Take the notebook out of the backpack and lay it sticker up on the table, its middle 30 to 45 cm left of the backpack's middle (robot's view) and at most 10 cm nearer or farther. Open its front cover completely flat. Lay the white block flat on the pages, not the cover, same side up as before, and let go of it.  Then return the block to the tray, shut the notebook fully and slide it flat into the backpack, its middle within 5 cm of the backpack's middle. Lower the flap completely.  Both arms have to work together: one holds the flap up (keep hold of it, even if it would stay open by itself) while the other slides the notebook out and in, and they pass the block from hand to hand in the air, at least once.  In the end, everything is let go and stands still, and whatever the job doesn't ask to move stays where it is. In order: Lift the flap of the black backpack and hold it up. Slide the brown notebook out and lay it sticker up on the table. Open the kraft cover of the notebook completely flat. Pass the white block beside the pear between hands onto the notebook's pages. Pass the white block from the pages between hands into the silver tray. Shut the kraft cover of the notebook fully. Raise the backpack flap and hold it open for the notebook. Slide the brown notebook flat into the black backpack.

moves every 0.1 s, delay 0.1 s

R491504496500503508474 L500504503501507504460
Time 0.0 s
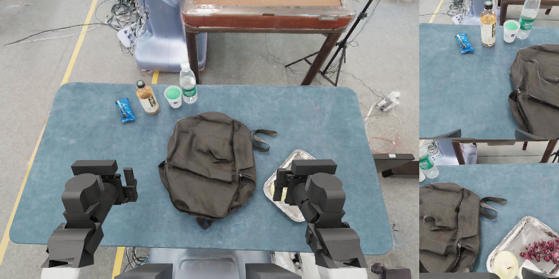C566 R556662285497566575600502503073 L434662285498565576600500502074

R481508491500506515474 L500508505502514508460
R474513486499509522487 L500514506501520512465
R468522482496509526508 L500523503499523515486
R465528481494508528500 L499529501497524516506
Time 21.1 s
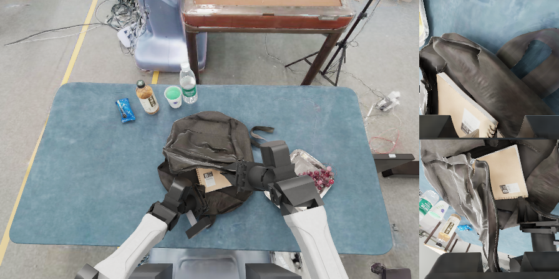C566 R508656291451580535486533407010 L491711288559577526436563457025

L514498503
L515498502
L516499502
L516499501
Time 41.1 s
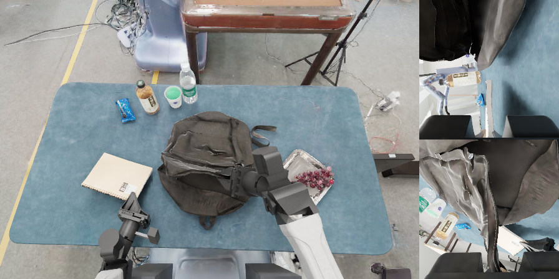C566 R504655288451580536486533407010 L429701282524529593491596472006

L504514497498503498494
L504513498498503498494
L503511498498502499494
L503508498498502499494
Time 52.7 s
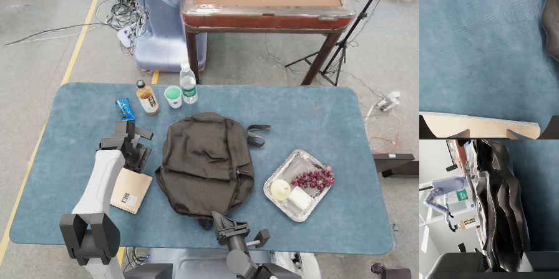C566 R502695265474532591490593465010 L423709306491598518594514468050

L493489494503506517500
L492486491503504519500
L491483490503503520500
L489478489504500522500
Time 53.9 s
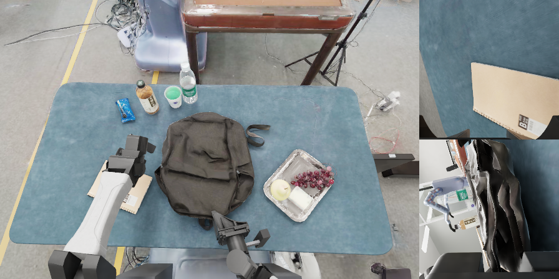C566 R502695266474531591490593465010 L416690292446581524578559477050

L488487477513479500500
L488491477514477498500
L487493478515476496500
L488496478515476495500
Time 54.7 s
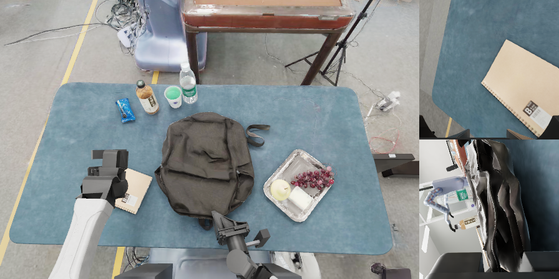C566 R502695266474531591490593465010 L409681276441577524580552530050

L492505482514476491500
L494507485513478491500
L496508487512481491500
L498508491510484492500
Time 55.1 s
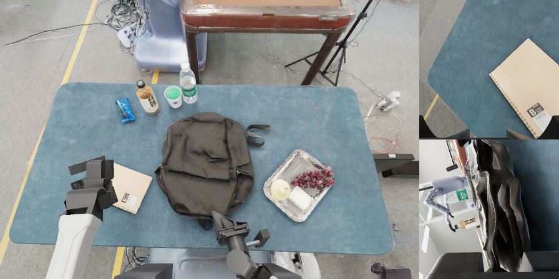C566 R502695266474531591490593465010 L406681270441578522574541553050

L500507496507489494500
L499507498506490494500
L499507497506490495500
L497507495506489494500
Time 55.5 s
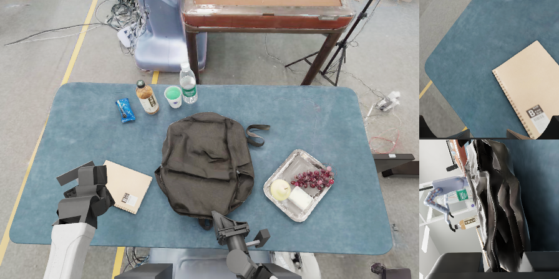C566 R502695266474531591490593465010 L406681268442579522570534562050

L498506495506489494500
L498506497506491495500
L500506499504494496500
L500506501502496497500
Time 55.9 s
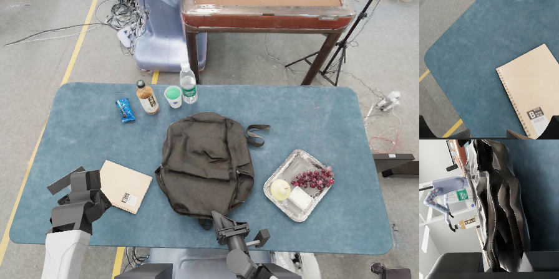C566 R502695266474531591490593465010 L405681265443580521566528570050

L500506503501497498500
L500506503
L500506502
L500506502
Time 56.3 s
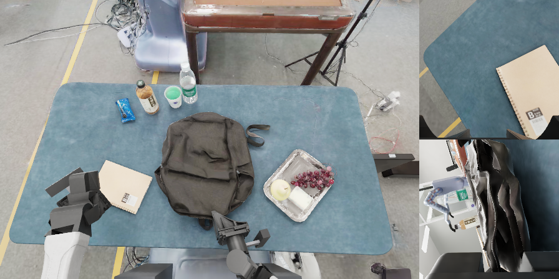C566 R502695266474531591490593465010 L405681265444580522565526572050

L500506502
L500505502
L500505501
L500505501
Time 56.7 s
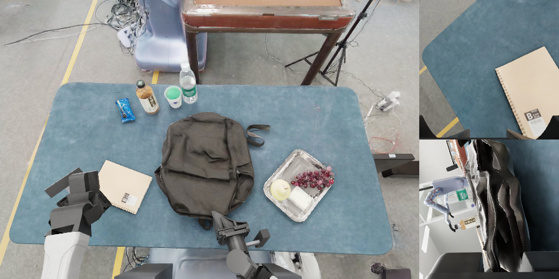C566 R502695266474531591490593465010 L405682266444580522564524573050

L499504500
L499503500
hold
hold
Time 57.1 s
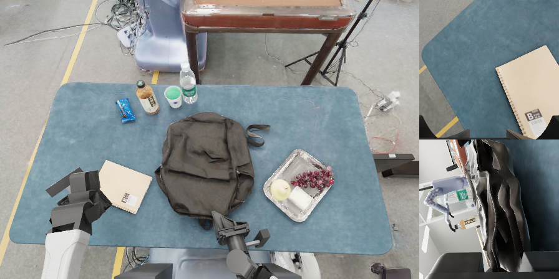C566 R502695266474531591490593465010 L405683266444580521564525573050

hold
R500501500500500500539 L506506513497507498500
R500501500500500500539 L511512526494514495500
R500501500499500500533 L510510523495514496500
R500508498496497499511 L513505530496517495500
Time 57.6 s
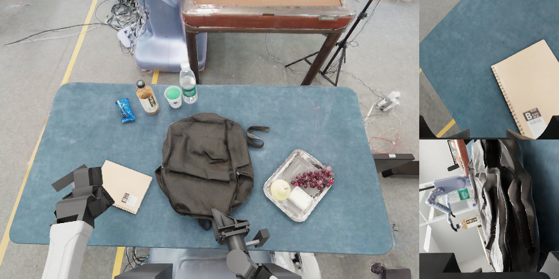C566 R501694266474530592489593466044 L406688268448583519568527569050

R499513496494494500500 L516500537498520494500
R499512496495494500500 L514499533499517495500
R501512490494493500500 L517503533497520494500
R503513484493492500500 L519503537496522494500
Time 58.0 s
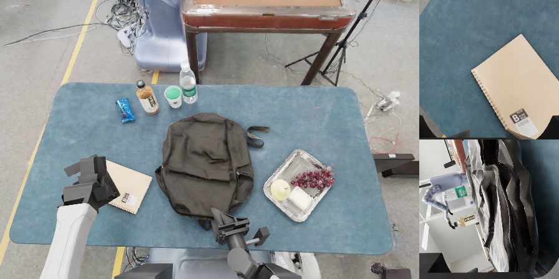C566 R500694265469532589490592463048 L408692276457588521579525555050

R504513485494494500500 L516500533498518495500
R508512480495496499500 L518503534498520495500
R513514473494498497500 L519503538497522494500
R513513477495500497500 L516500533499518495500
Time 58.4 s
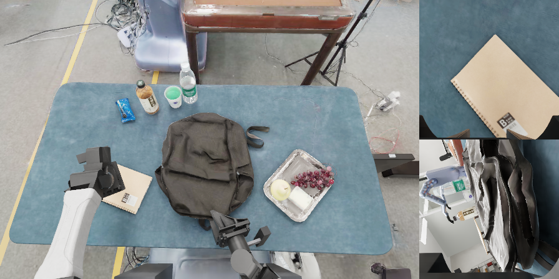C566 R501692262464534587490591461048 L411696284466591522588523542050

R512498483497500499500 L518503533497520494500
R517491487496502497500 L520504536496522494500
R513489491498502499500 L517502532498518495500
R517478500497505503500 L519504529497519495500
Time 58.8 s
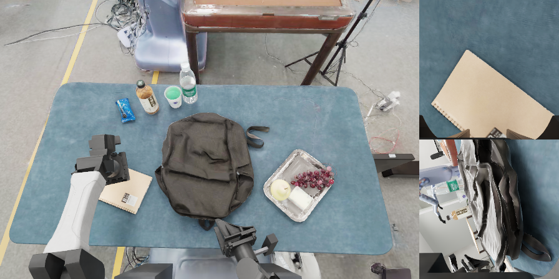C566 R505691256464538585494590457048 L414700294476594522595518526050

R525480505492507503500 L518504530497520494500
R526483505491506504500 L517502532499519495500
R527486506489506507500 L519505531497520494500
R530497504485506506500 L520506532495521494500
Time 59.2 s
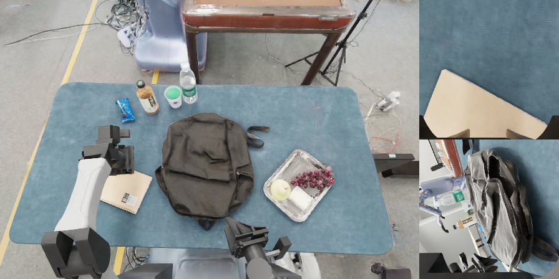C566 R515683258471544585488587452048 L418704302486597519599513508050

R525503502486505506500 L518505531498519495500
R524502502485504507500 L517509525497519493500
R528503502483505507500 L516511519495520492500
R524503502486504506500 L513509518497518493500
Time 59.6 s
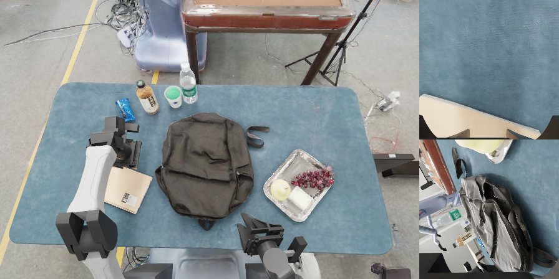C566 R526683260479555581480578441048 L420708309494599514600507494050

R522503501486502507500 L510511511499515494500
R526507501483502506500 L507511505499512495500
R522507501485501505500 L505506504500509496500
R521507501485501505500 L503509503500506498500
